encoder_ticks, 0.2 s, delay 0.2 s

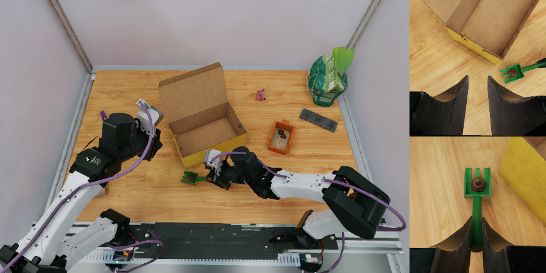R joints 52 81 30 21 -21 -12, 182 14 67, 21 85 -49, 97 -24 0, 13. L joints -25 50 53 -38 8 6, 240 174 220, 67 -47 -57, -57 -82 0, 23. Camera -162 10 956, 50 2 -87, 1 -100 -1
2637,2971,2385,2286,1815,1907,13,1760,2622,2649,1620,2134,2114,23

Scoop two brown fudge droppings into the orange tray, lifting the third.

2635,3004,2359,2337,1813,1907,0,1760,2622,2649,1620,2134,2114,24
